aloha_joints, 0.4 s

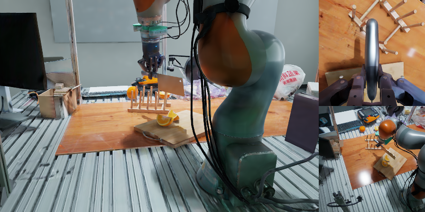R joints 18 21 2 -94 -11 55 -2, 549 145 202, 21 -6 -97, 45 -88 16, 21. Camera -584 314 407, 94 -17 -29, -18 -98 0
[0.307, 0.361, 0.042, -1.644, -0.186, 0.965, -0.030, 0.24]

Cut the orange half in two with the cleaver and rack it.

[0.257, 0.640, 0.013, -1.220, -0.208, 1.154, 0.217, 0.00]
